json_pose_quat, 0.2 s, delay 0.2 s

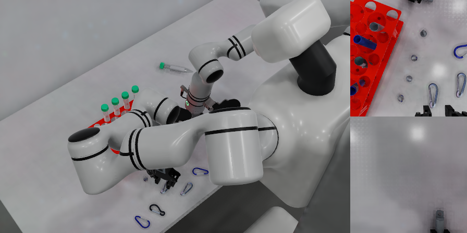R 327 -13 14, 20 1 -98, 0 100 1, 12. L 229 175 50, 1 -1 -100, -94 -33 -1, 27. Camera -217 565 1118, 43 -42 -80, -70 -72 0
{"right": {"position": [0.327, -0.013, 0.014], "rotation": [0.098, 0.000, 0.995, 0.006], "gripper": 0.012}, "left": {"position": [0.229, 0.175, 0.050], "rotation": [0.000, 0.815, -0.579, 0.008], "gripper": 0.027}}

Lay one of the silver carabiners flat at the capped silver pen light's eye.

{"right": {"position": [0.333, -0.018, 0.014], "rotation": [0.105, 0.002, 0.994, 0.001], "gripper": 0.000}, "left": {"position": [0.228, 0.176, 0.050], "rotation": [-0.001, 0.816, -0.579, 0.007], "gripper": 0.029}}
